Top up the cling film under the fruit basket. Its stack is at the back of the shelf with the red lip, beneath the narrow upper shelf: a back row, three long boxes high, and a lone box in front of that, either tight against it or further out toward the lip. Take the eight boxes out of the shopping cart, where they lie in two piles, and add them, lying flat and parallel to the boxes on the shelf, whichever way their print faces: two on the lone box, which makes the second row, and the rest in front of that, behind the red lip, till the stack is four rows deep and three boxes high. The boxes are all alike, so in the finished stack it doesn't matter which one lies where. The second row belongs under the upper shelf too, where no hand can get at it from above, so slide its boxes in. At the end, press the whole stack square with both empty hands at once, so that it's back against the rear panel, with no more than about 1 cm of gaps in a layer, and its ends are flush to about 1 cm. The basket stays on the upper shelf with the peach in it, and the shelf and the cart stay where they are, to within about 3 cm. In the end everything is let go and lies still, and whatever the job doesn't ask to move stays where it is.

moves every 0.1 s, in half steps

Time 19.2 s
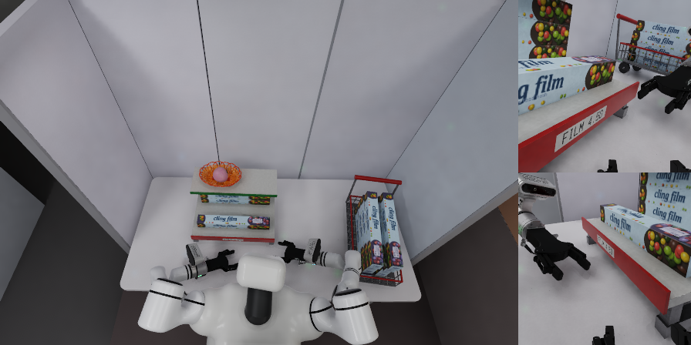C555 R527814373418545534539501592062e575746306 L484818365586533538546480413062e436750308

R506468501496508499500
R511438504493518495500
R516408499491526494500
R520390498486532492500
R541386505488536490500e500504433
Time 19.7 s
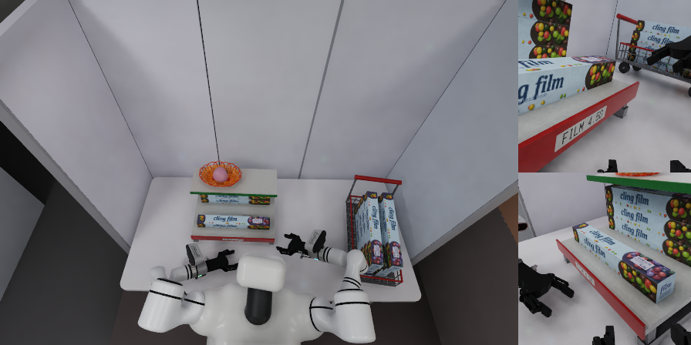C555 R532792375429553546559508581062e569750291 L484818365586533538546480413062e436750308

R561392510488538488500
R588406517485540486500
R599414521485538486500e576484515
R610424527485536484500e601472531
R619428530487534482500
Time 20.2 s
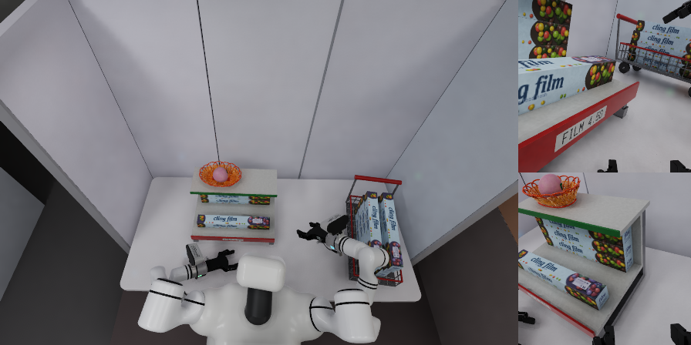C555 R555769380454567559585513551062e583746292 L484818365586533538546480413062e436750308

R625434531487536484500
R623436527487536484500
R629448518485538484500
R634458511485536484500
R636476500485536486500
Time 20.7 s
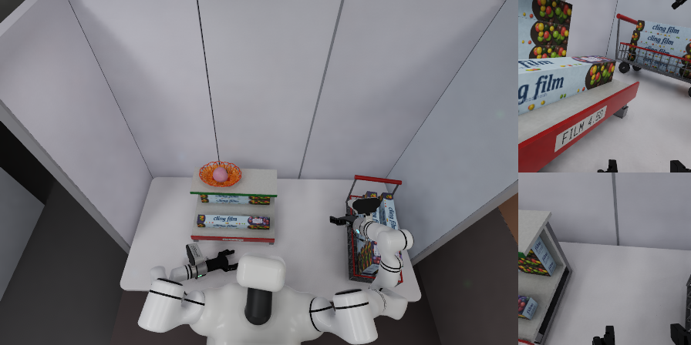C555 R588756385483579560598508517062e601733305 L484818365586533538546480413062e436750308

R635488492486536488500
R633498484484536491500
R633502482486534490500e542456486
R607502483490526492500e536464484
R587502485490522492500
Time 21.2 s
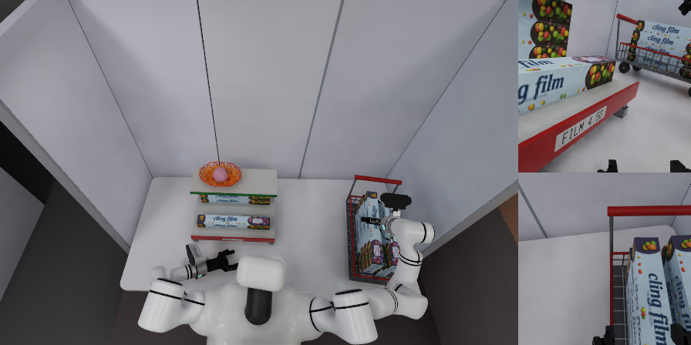C555 R618756381505586551599501488062e610724304 L484818365586533538546480413062e436750308

R545502492495512495500
R514498500
hold
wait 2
R503522506
R504544513
